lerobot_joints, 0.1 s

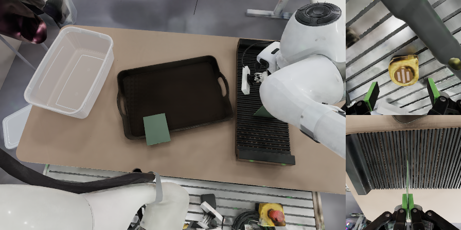R joints 1 -5 18 -127 -11 116 -65, 472 -294 266, -4 -22 -97, 100 -1 -4, 2. L joints -38 18 -41 -142 27 152 -74, 56 -55 56, 0 1 -100, -46 -89 -1, 84. Camera 162 -2 889, 36 4 -93, 11 -99 -1
{"right_j1.pos": 0.5, "right_j2.pos": -4.9, "right_j3.pos": 18.5, "right_j4.pos": -127.0, "right_j5.pos": -11.2, "right_j6.pos": 116.1, "right_j7.pos": -64.9, "right_grip.pos": 2, "left_j1.pos": -38.5, "left_j2.pos": 18.0, "left_j3.pos": -40.8, "left_j4.pos": -142.0, "left_j5.pos": 27.1, "left_j6.pos": 152.3, "left_j7.pos": -74.0, "left_grip.pos": 100}

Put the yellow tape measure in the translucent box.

{"right_j1.pos": 0.5, "right_j2.pos": -4.6, "right_j3.pos": 18.5, "right_j4.pos": -127.4, "right_j5.pos": -11.1, "right_j6.pos": 116.9, "right_j7.pos": -64.8, "right_grip.pos": 0, "left_j1.pos": -42.8, "left_j2.pos": 22.1, "left_j3.pos": -35.4, "left_j4.pos": -140.8, "left_j5.pos": 33.6, "left_j6.pos": 155.1, "left_j7.pos": -78.7, "left_grip.pos": 100}
